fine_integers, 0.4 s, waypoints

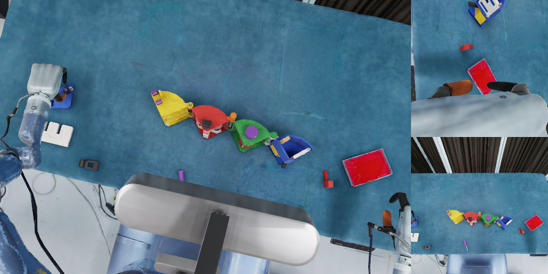R 315 -429 208, 45 28 -85, 89 -4 46, 21, tips 3 102 108, -8 122 133, -13 79 74, -29 85 66, -47 88 59. L 459 489 35, 5 -17 -98, 98 19 2, 31, tips -2 100 116, 15 129 135, 23 76 92, 36 81 76, 55 87 71. Camera 216 -5 1103, 18 4 -98, 23 -97 0
31485,-42874,20793,20182,20823,8008,2110,324,10242,10764,-815,12204,13343,-1286,7872,7383,-2889,8456,6572,-4662,8768,5897,45914,48937,3475,19048,23063,-1471,3067,-154,9988,11554,1452,12927,13457,2286,7604,9156,3643,8142,7555,5477,8725,7138

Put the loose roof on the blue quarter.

31487,-42870,20793,20190,20825,7997,2839,324,10242,10764,-814,12188,13338,-1286,7872,7383,-2889,8456,6572,-4658,8771,5884,45843,48794,1803,19060,23087,-1493,3233,-154,9988,11555,1452,12924,13457,2283,7601,9147,3643,8142,7555,5477,8725,7138
